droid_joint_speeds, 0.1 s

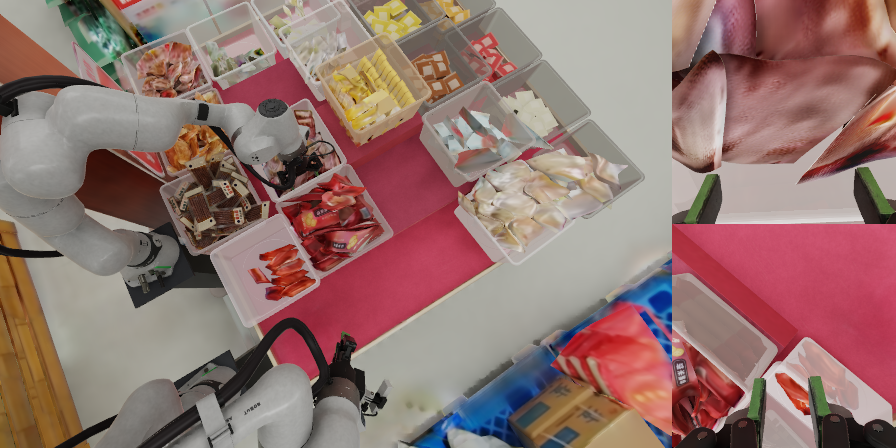R joints -7 -21 -7 -146 31 133 21, 463 -308 257, 29 36 -89, -73 -52 -44, 33. L joints 29 23 -34 -115 0 135 -91, 604 189 124, 0 -23 -97, 100 0 0, 91. Camera 531 -180 1072, 9 19 -98, 86 -50 -2

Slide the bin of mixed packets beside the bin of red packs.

[0.00, 0.00, 0.00, 0.00, 0.00, 0.00, 0.00, 0.64, 0.00, 0.00, 0.00, 0.00, 0.00, 0.00, 0.00, 0.00]
